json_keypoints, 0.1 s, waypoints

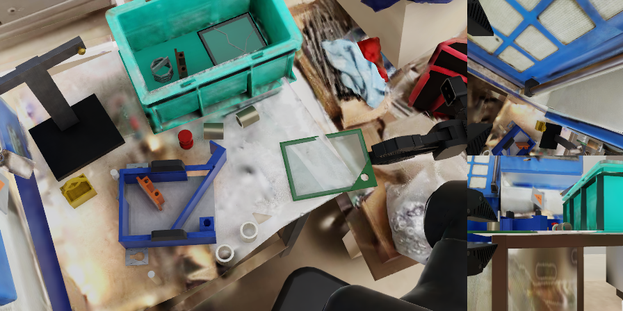R 108 -457 1, 77 64 -1, -1 0 -100, 31. L 265 227 540, 56 -11 -82, -18 -98 1, 108. Camera 178 19 1032, 16 -31 -94, -88 -47 0
{"right": {"points": [15.4, -533.3, 1.6, 107.7, -456.5, 26.2, 107.4, -456.6, -24.4]}, "left": {"points": [197.6, 240.7, 638.3, 253.8, 164.5, 540.7, 276.2, 290.3, 539.1]}}

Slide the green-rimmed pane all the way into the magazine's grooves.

{"right": {"points": [27.9, -522.1, 2.4, 120.2, -445.2, 26.9, 120.0, -445.4, -23.2]}}
